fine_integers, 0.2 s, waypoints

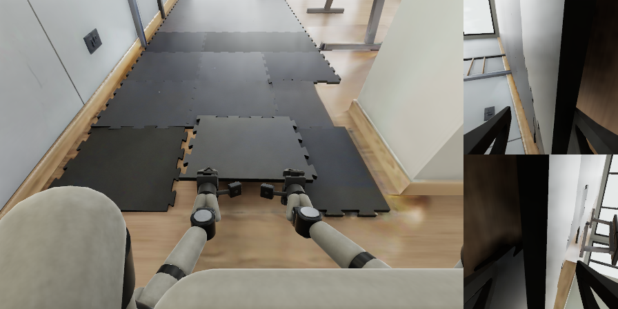R 576 -143 96, 90 -2 -44, 44 0 90, 74. L 579 141 117, 94 2 -34, -34 1 -94, 54. Base. Camera 64 60 750, 70 0 -71, 0 -100 0
57626,-14284,9584,15460,15236,9427,7388,57929,14059,11736,-14585,14436,-10041,5390,0,0,0

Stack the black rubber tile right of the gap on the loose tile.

59268,-14560,9433,15137,14890,9655,7442,58500,13476,12620,-14447,14417,-10252,5248,0,0,-2
